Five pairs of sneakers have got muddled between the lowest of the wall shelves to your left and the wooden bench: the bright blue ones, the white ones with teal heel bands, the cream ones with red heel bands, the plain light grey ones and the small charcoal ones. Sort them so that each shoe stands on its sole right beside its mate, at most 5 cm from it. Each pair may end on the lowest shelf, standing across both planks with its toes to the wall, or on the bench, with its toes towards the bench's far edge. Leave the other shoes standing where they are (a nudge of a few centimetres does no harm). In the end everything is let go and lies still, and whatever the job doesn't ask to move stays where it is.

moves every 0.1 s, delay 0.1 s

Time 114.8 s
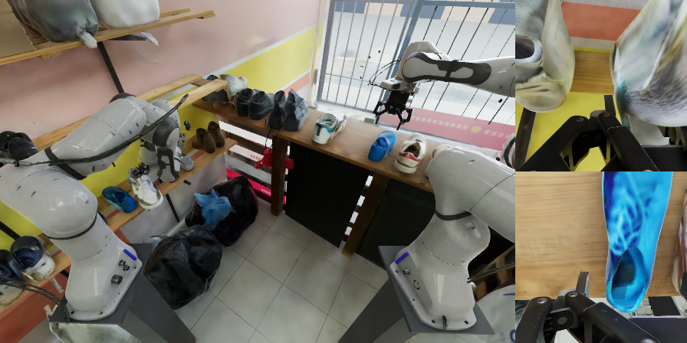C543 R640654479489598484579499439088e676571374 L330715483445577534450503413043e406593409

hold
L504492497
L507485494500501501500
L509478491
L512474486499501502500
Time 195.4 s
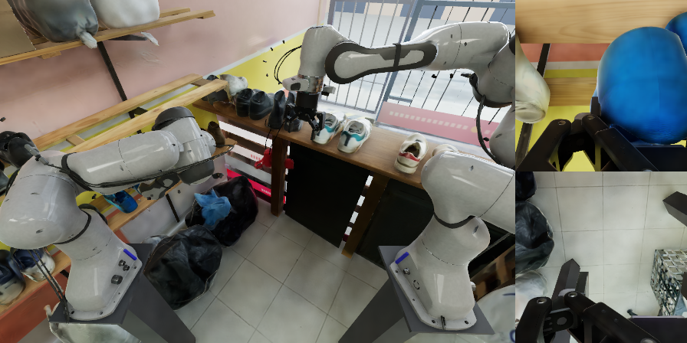C543 R533628428492599486581498441089e649555389 L339708455453580537439501421065e443599379

L480543519502503505490e480547517
L483540515501502505490
L487536513501502504490
L491531511501501503490
L494529509501501502490e488527507
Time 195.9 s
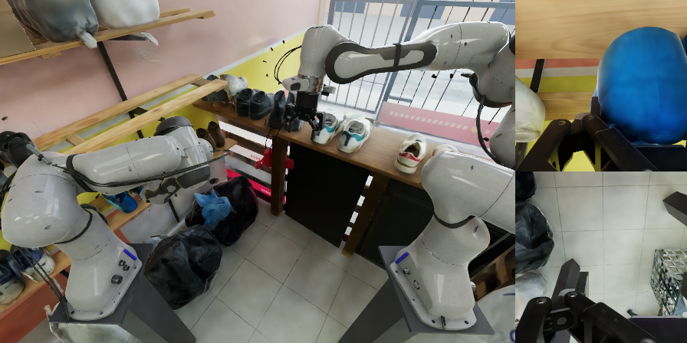C543 R533628428492599486581498441089e649555389 L335720458451578538438500422065e439607384

L494522506e490521505
L494516505
L493510505501501502523
L494508504501501502523
L494507504501501502523
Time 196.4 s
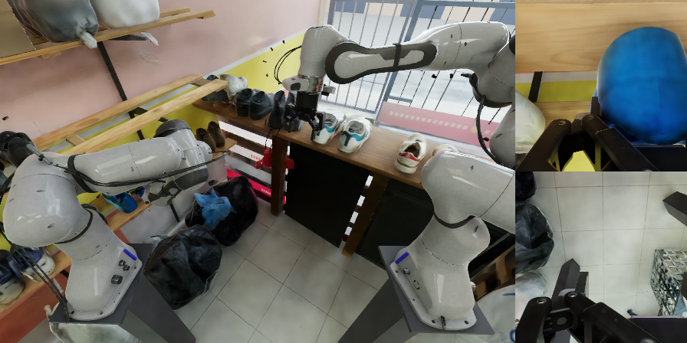C543 R533628428492599486581498441089e649555389 L335724459451578539438500422071e437611385

L495507503501501502517
L496506503500501501508
L497504502
L499501502
L501500502
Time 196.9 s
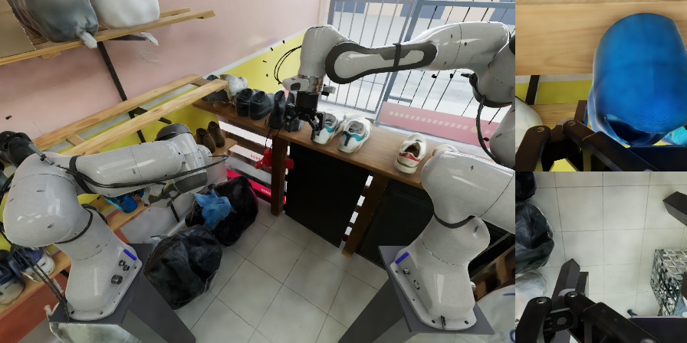C543 R533628428492599486581498441089e649555389 L333726459449577539437498422088e436614385

L501499503
L501499502
hold
hold
L504494495
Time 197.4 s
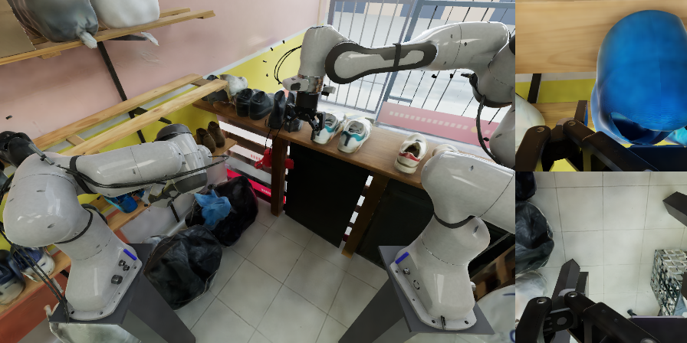C543 R533628428492599486581498441089e649555389 L334725460449576540437499423088e437613384

L508488492
L513481488
L517475484
L523469479e518459488
L527465476e520452486
L530461473
L531458471
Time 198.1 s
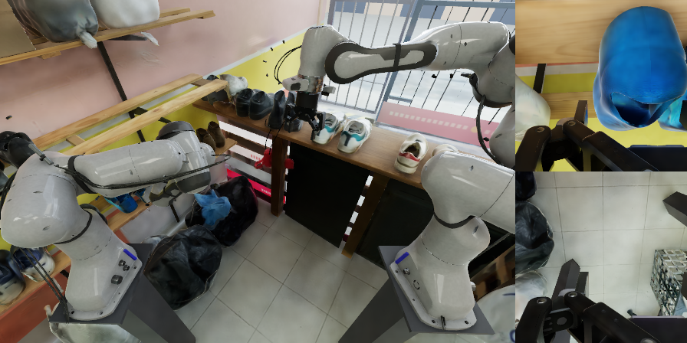C543 R533628428492599486581498441089e649555389 L338717458449575541437499423088e441607381

L535458474
L538459478
L542465487498500497500
L543471495497500497500
L533480495497500497500
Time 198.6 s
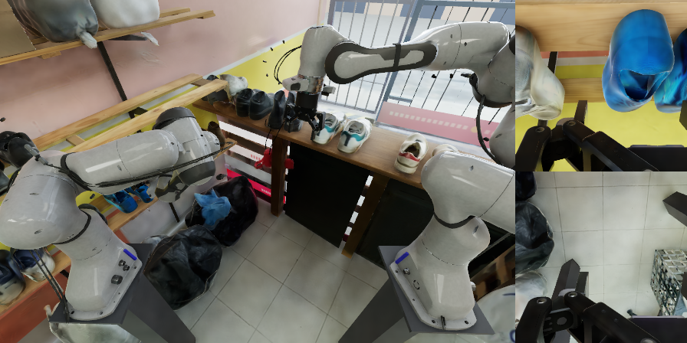C543 R533628428492599486581498441089e649555389 L350705456448574542437500422088e446594376

L530487497496500497500
L526491498496500498500
L525494500496499498500
L523495502497499498500
L521496502497499498500
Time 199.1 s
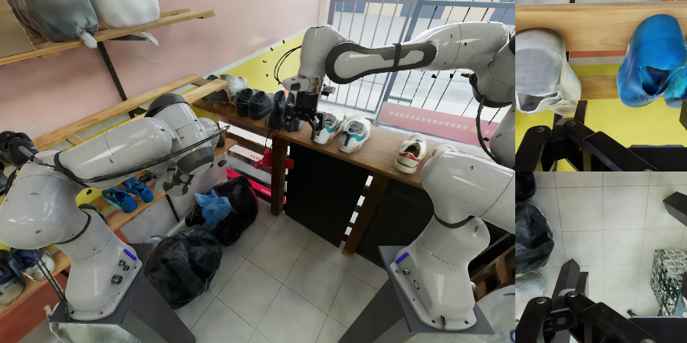C543 R533628428492599486581498441089e649555389 L358701458449575542437500423088e445585376

L518496502497499498500
L517496500497500498500
L516496500497500498500
L516496500497500498500
L517496499
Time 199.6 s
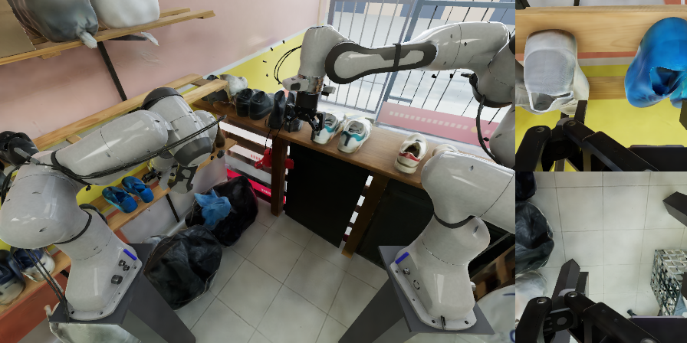C543 R533628428492599486581498441089e649555389 L362700460449575541437500422088e443582379

L516496499
L513497498
L511497497
L509498496
L508498495
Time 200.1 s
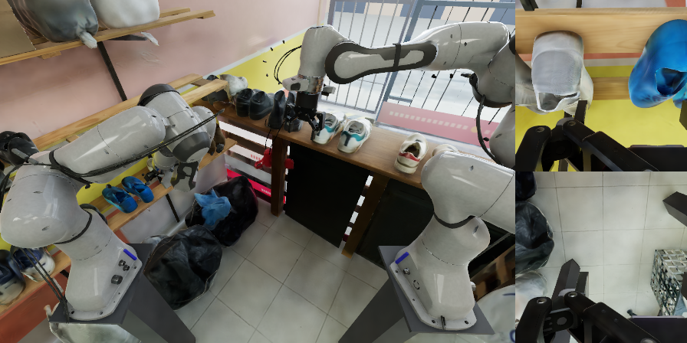C543 R533628428492599486581498441089e649555389 L364700461449576541438501422088e441580380

L508498495
L508498494
L507498495
L505498496
L502498497
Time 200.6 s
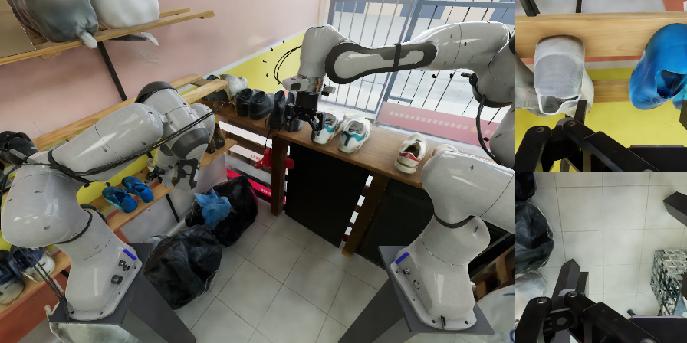C543 R533628428492599486581498441089e649555389 L366700461450577540437500422088e440578381

L499499497
L498500496
L498501496
L499502497
hold
